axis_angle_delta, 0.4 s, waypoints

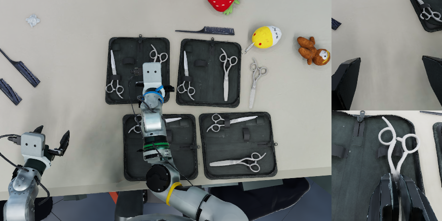R 432 -21 27, 80 -13 -59, -8 -99 11, 11. L 267 273 92, 81 -22 -54, -26 -97 0, 70. Camera 152 -9 845, 19 -4 -98, -9 -100 2

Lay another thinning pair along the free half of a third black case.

right position: 0.1 0.2 0.2; rotation: -0.05 -0.68 0.73 0.7; gripper: 0.0
left position: 0.0 0.0 0.0; rotation: 0.45 0.57 0.68 0.1
